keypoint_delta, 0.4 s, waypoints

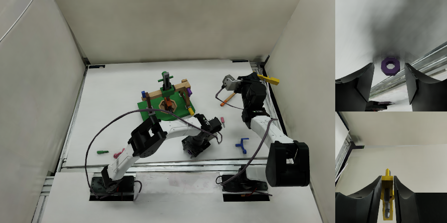R 372 687 616, 9 8 99, 15 -99 6, 18. L 83 945 346, -3 100 -1, 61 1 -79, 50. Camera 964, -2 85 53, 100 3 0

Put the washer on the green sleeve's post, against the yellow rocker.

R500500500503482501497518499 L501500499504499506508500498
